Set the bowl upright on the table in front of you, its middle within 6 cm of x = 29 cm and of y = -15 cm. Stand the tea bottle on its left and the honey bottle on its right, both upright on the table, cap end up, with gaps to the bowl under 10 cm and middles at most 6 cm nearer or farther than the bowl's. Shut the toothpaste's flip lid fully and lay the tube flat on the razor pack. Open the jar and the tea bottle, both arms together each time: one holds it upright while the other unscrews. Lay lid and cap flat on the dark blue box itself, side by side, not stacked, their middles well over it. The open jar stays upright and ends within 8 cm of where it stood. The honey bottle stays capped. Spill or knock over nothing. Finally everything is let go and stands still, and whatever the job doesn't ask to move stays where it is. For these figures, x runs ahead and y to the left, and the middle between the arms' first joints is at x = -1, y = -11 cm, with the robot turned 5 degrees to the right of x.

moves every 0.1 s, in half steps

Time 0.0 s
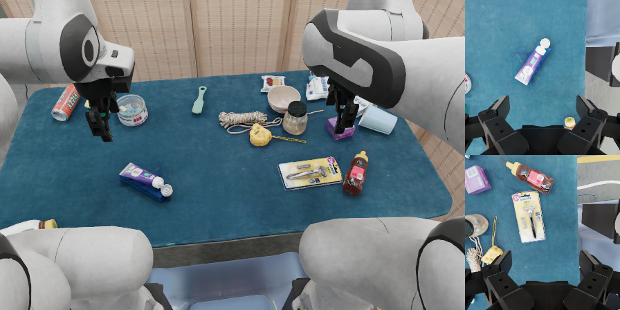C552 R559641383500600501502501400085e562558264 L431642377500600501507501400085e437559259

R503514527498512504460 L504478513497508492479
R506528551493522505460 L507454525496514483479
R506536567491528507460 L510444529493518477483
R508548582489534509466 L514478536491522473492
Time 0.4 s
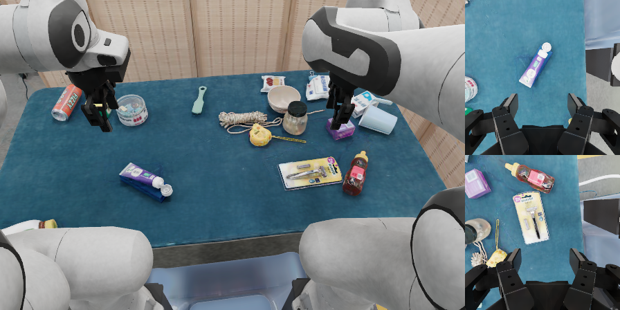C552 R560643387498600500494500400057e561556270 L431636380506600501502501400064e436558261

R507552592487538510477 L515520540490524471500
R507550588489536511486 L516548536487524472500
R507550592489538511500 L514572530486524470500
R507550594489538511500 L513584528490524471500
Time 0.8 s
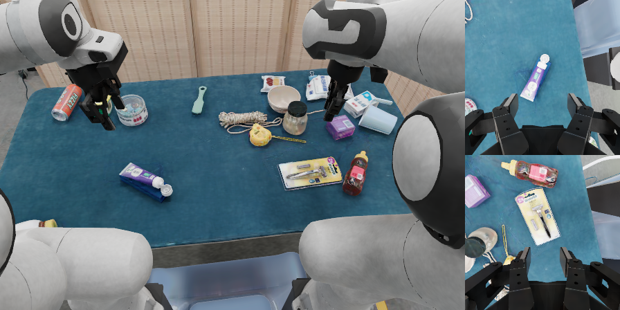C552 R561650399493600495477494403038e561551287 L432641383519598495491496401064e432554270

R507544588489536509500 L511580526493522473500
R507546592489538511500 L509584521493522473500
R507548594489538511500 L510588519495524471500
R507546590489536509500 L508582517495522473500
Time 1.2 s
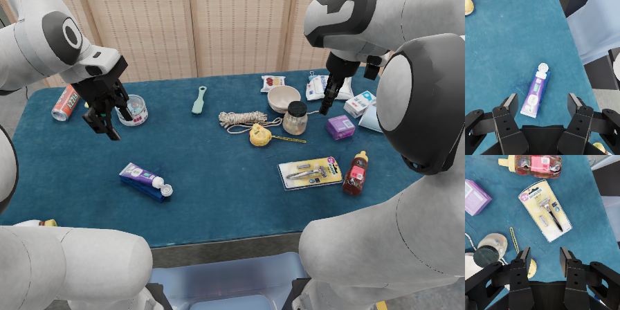C552 R562656410488599492461488409038e561551304 L433653385531594488479494402064e430552282

R507548592489536509500 L506586515495522473500
R506550595489538511500 L506590515495524471500
R507548590491536509500 L506584517497522473500
R509550592489538509500 L504588519495522473500
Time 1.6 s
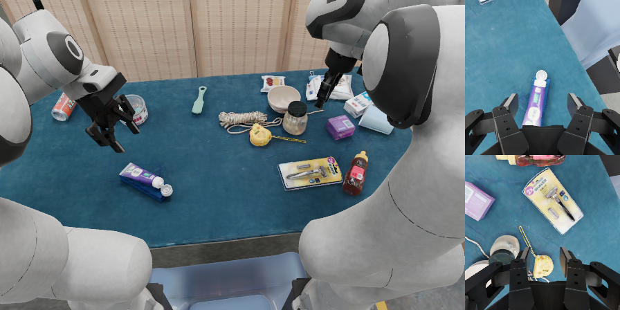C552 R563662422482598489447481417038e562553319 L434665384542589481467495406064e429551294

R509552594489540509500 L504590521495522473500
R507548588491536509500 L502584518495522475500
R507548592489536511500 L502588518495522475500
R507550594489538511500 L502590516493524473500
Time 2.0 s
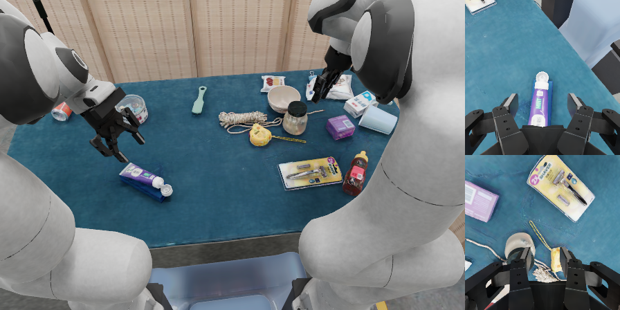C552 R564669433476597489434476429038e564557332 L434677385550583475458498409064e429552310

R506546585489536511500 L503582512493522473500
R505548587487536510500 L503558510492516481500
R505548587485538510500 L501534510496510487500
R504544581487534510500 L501512510497506492500
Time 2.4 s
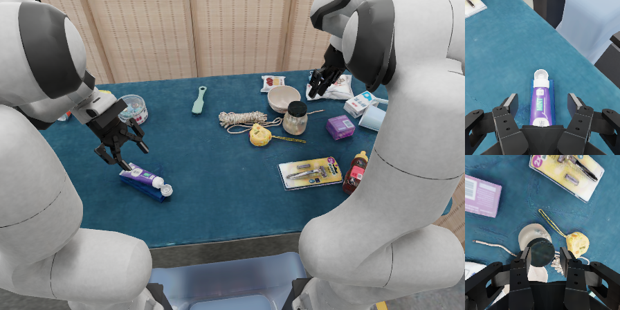C552 R565675445471595490423470443038e565564345 L434686386554578468451499413064e430556323

R506546585487536510500 L503500508499504494500
R505548587486536512500 L503496506499502494500
R506544583487534510500 L504496502
R506546585486536512500
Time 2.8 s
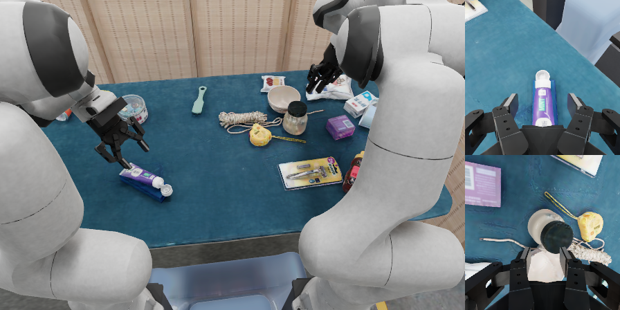C552 R566681457465593491416465458038e567573355 L434685387555577467450499414064e431556324

R506546585486536512500
R504542581487534510500 L500504500
R505532561489524509500
R502528553491520507500
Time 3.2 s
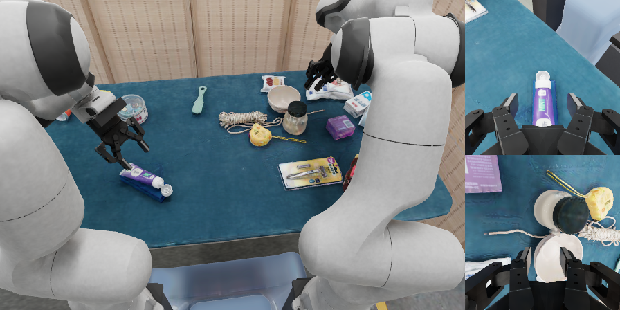C552 R567687467460592493413460473038e569582363 L434685387556576467450499414064e431556325

R500522546491518507500
R499520542491518507500
R499518538493516507500
R500516532493514507500
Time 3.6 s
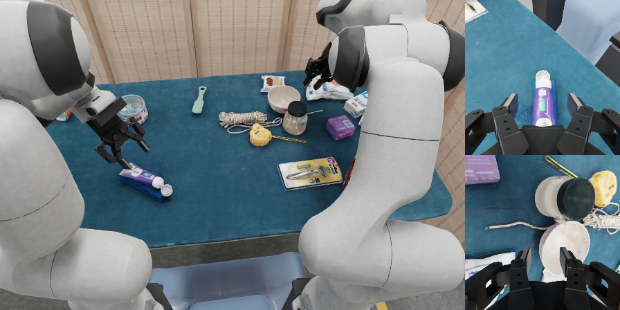C552 R567689472458591494411458480038e570587367 L434685387556576467450499414064e431557325

R501516528493512507500
R501514524493510507500
R499512524495510505500
R499512522495510505500
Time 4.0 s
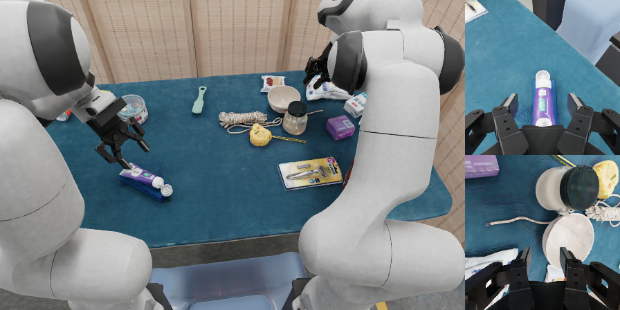C552 R568691475457590495411457484038e571591369 L434685387556576467450499414064e431557325

R498510518495510505500
R497508512495506505500
R497506508495504505500
R497504506496504503500
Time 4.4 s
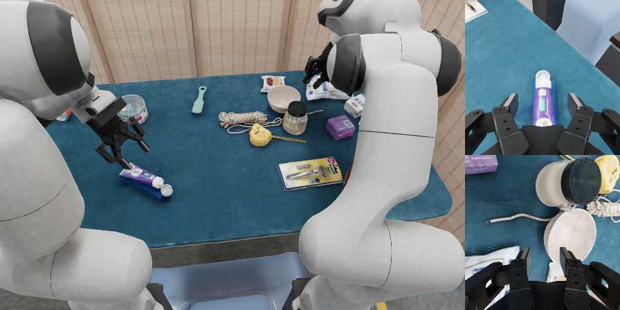C552 R568692477456590495411456486038e571593370 L434685387556576467450499414064e431557325

R496502503496504503500
R496502501496504503500
hold
hold
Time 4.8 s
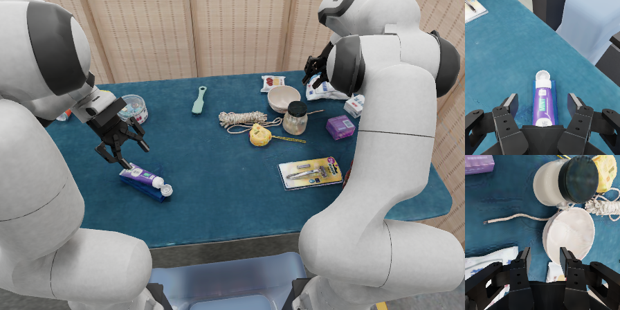C552 R568692477455589494412455488038e572594371 L434685387556576467450499414064e431557325

hold
hold
hold
hold
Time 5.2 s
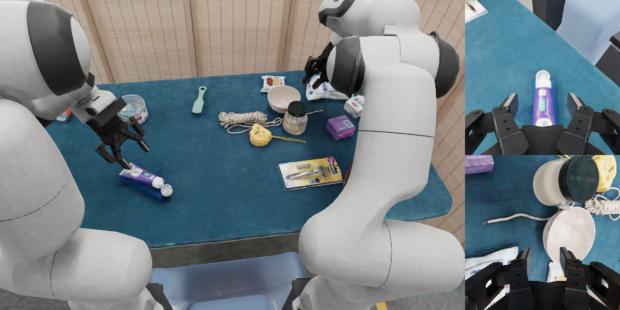C552 R568692477455589494412454489038e572595371 L434685387556576467450500414064e431557326

hold
R486524498 L502530498
R474550495 L505560495
R463572493 L505588495
R454588494 L511610491502500502500
R452592496 L518620488
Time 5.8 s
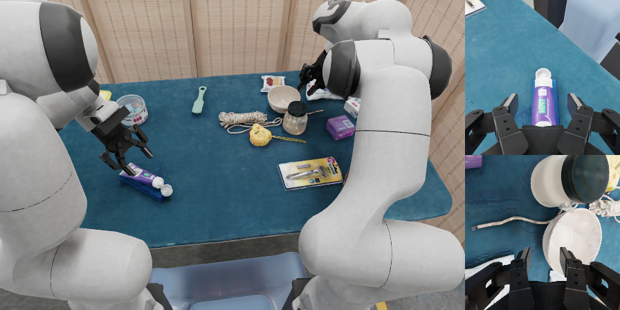C552 R563701476454588492412453490038e571598373 L436694386557575467451500413064e431559330

R464568498 L515598490
R472550499506498499500 L513578490
R480536500506498499500 L513560494
R488522501506498499500 L508542499
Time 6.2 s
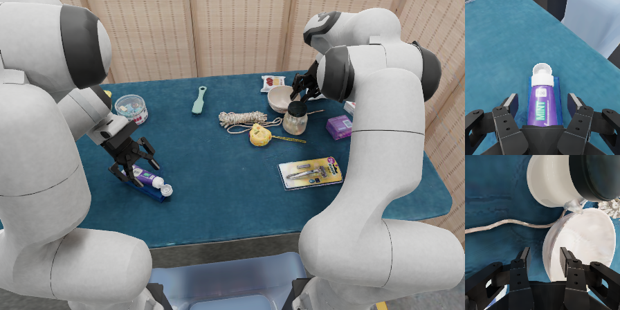C552 R559709476454588492412453490038e569601375 L439703383557575467451499413064e433562337

R492514499506498499500 L504530500
R494508501506498499495 L498524502503500504495
R494506501508498499495 L496522501503500504495
R494506501508498497489 L496522501503500504489
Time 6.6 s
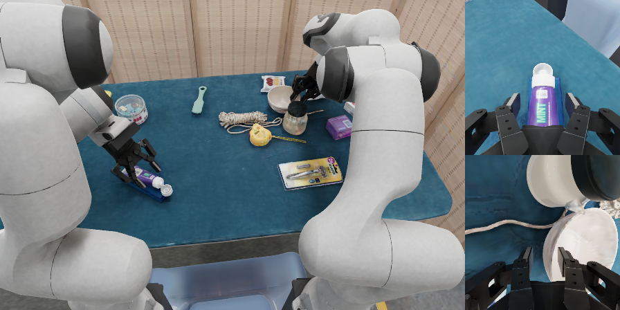C552 R559710476454588492412453491033e569602375 L440704383558575467451499413059e433562337

R494506499506498497493 L496522501503500504493
R495506495504498499470 L498518500504500502460
R497500494502498498475 L500514500502502502460
R499496494502498500479 L500508500502502500460
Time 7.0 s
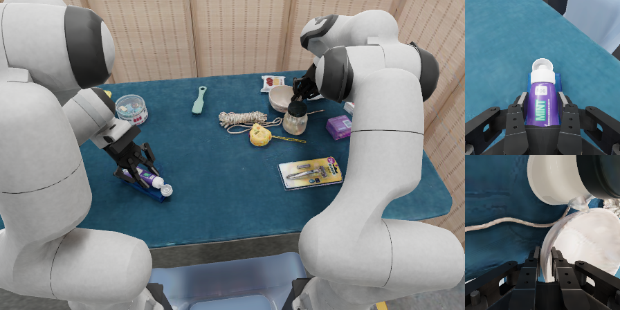C552 R558712477455589494412454489012e568602375 L439706383556576468451500413037e433563338

R500494496502500500488 L502504502500500500463
R503502494500500500489 L502502502500500500464
R502502496500500500489 L502502502500500500464
R500496504500500500489 L502488502500500500464
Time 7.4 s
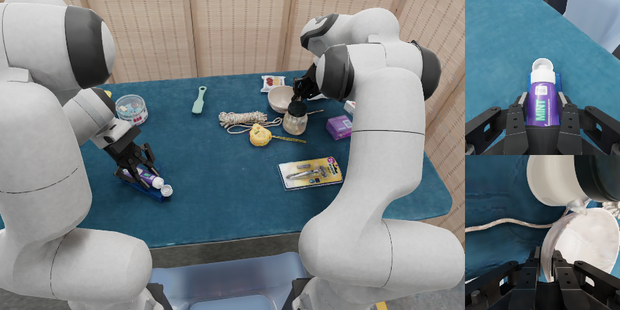C552 R558711476455589495412454488011e568600374 L439707383556576468451500413036e433563338

R497490512 L502474502
R494476517 L502474502
R493464523 L502474500
R493464523 L500476500
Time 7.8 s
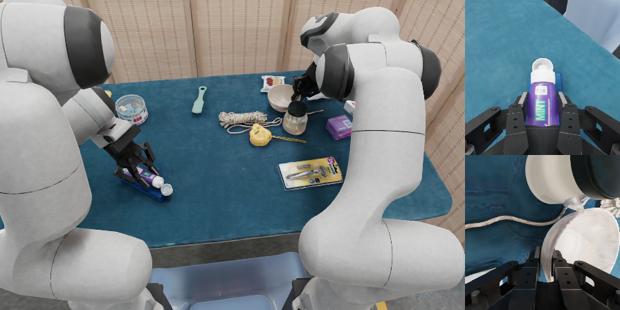C552 R558709477455589495412455488011e568600374 L439706384556576468451500413036e433563338

R494460517 L500478498
R497460512 L500478498
R497462506494500501490 L500478496
R498464504494502499490 L500480496
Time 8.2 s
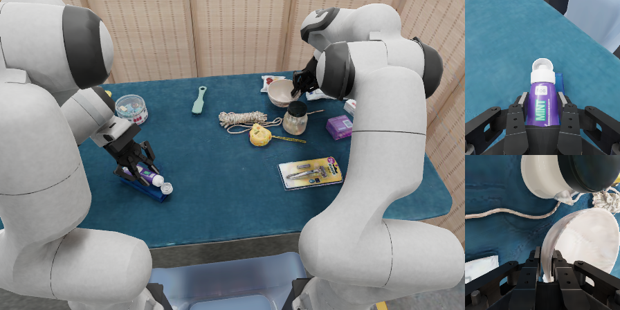C552 R557706479455589497412455486011e568599374 L439705384556577469451501413036e433562337

R500466504494502499490 L501484494
R500468502492502499490 L499488490
R500470500492502499490 L499494492
R502472500492502499490 L499498494
